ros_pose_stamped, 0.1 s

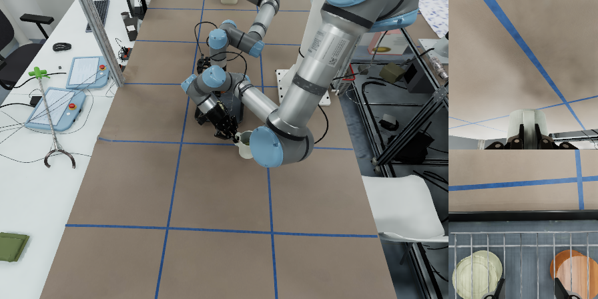R 437 102 58, 0 0 -100, -7 -100 0, 70. L 347 431 92, -64 42 -64, -55 -84 0, 17. Camera 374 1111 1008, 2 -56 -83, -100 -3 0
right_pose: {position: {x: 0.4371, y: 0.1024, z: 0.0579}, orientation: {x: 0.999, y: -0.033, z: -0.001, w: 0.002}}
right_gripper: {position: 0.0702}
left_pose: {position: {x: 0.3470, y: 0.4313, z: 0.0924}, orientation: {x: -0.869, y: 0.260, z: 0.405, w: 0.119}}
left_gripper: {position: 0.0174}

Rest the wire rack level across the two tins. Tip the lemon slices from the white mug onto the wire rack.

right_pose: {position: {x: 0.4374, y: 0.1063, z: 0.0445}, orientation: {x: 0.999, y: -0.035, z: -0.001, w: 0.001}}
right_gripper: {position: 0.0548}
left_pose: {position: {x: 0.3470, y: 0.4313, z: 0.0924}, orientation: {x: -0.868, y: 0.260, z: 0.405, w: 0.120}}
left_gripper: {position: 0.0000}
